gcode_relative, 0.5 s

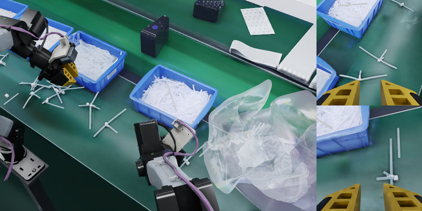R 274 -94 85, 74 11 -67, -4 -98 -20, 22. L 242 260 183, 38 -63 -68, -85 -52 0, 20. Camera -191 -387 932, 51 39 -77, 60 -80 0

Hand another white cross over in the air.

T1 G91 G1 X-8.4 Y-11.0 Z-37.0 A-7.5 B5.4 C0.0 S22.9
T2 G91 G1 X0.0 Y0.0 Z0.0 A0.0 B0.0 C0.0 S19.9
